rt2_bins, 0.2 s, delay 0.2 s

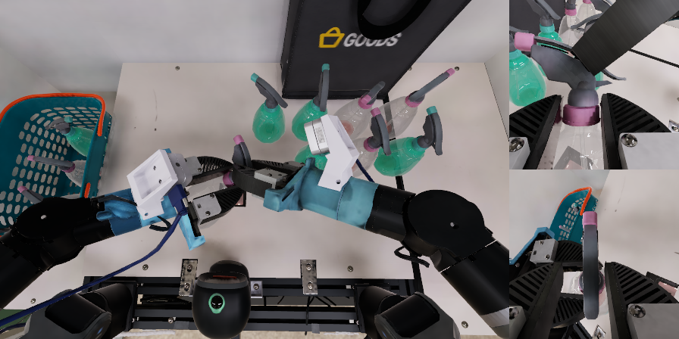R 243 -12 226, 37 82 -43, 38 -55 -74, 36. L 234 18 194, 36 -83 -43, -89 -44 9, 31. Camera 140 -26 583, 28 1 -96, 1 -100 -1

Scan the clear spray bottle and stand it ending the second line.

0 128 128 128 128 127 127 255 129 129 129 128 128 129 255
